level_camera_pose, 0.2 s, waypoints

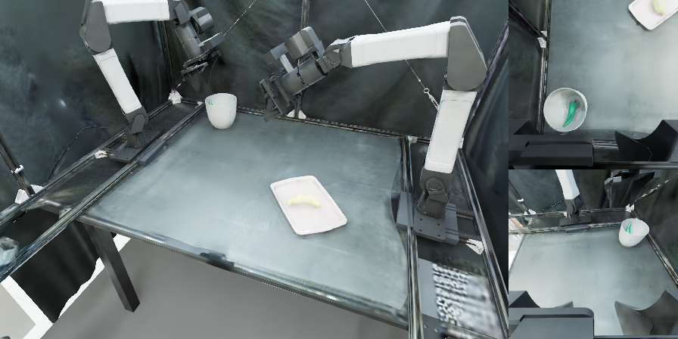R 54 391 798, -69 63 36, 47 0 88, 73. L -190 398 1048, 41 90 -11, -35 5 -94, 74. Camera 599, 0 60 80, 100 0 0
R513598450431563536547500588073 L453599512541590489465505406074

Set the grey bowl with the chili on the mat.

R514598450431563537547500588074 L452599512542590489465505407074
